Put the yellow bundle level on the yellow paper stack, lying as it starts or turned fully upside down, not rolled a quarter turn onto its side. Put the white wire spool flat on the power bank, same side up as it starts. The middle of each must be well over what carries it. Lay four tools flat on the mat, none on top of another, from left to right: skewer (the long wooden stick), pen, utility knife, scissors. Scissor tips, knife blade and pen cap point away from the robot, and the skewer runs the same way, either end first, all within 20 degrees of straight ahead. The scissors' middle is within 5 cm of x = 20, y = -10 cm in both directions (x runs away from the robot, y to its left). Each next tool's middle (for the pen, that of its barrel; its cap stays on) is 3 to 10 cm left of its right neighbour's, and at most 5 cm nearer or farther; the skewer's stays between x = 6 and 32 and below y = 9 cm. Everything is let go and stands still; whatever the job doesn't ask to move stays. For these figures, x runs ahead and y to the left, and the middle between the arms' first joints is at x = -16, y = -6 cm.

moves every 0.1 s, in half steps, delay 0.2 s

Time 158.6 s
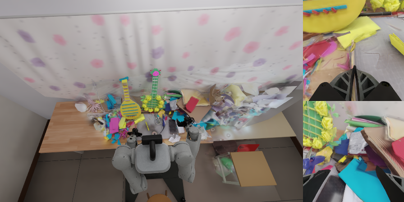C561 R569806369476557579595497532083e566795245 L455842352503566575600500496003e473785227

L513504493500496500498
L511504493
L511506493e475500489
L506508497e465504490
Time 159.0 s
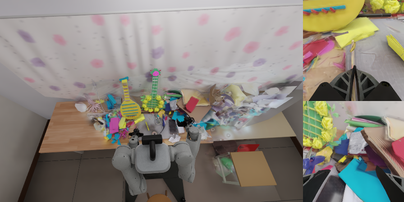C561 R569806369476557579595497532083e566795245 L458842351501566575600500498003e471784225

L506510497500500502498
L506510497
L506510497e480502496
L506510497e474504495
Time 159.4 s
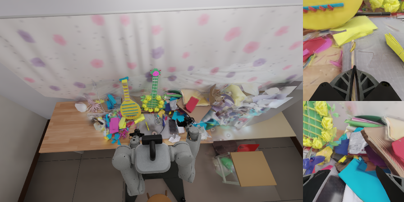C561 R569806369476557579595497532083e566795245 L459844351500566575600500499003e468784224

L506508497
L506508499
L506508499
L506508499
